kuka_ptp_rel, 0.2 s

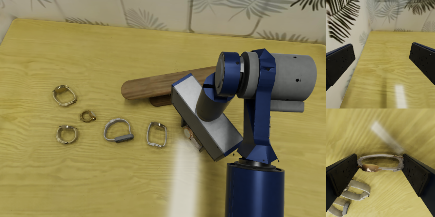R joints -70 117 90 -88 -24 104 52, 433 -129 28, 5 4 -100, -77 -63 -7, 68. L joints -44 -90 108 -146 33 34 -22, 389 401 142, 93 1 -36, 2 -100 1, 86. Camera 271 -94 561, 39 8 -92, 10 -99 -5

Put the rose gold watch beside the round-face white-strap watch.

R: PTP_REL {A1 -0.02, A2 -0.43, A3 0.53, A4 0.66, A5 0.34, A6 -0.89, A7 -0.24}
R: GRIP(56.5)
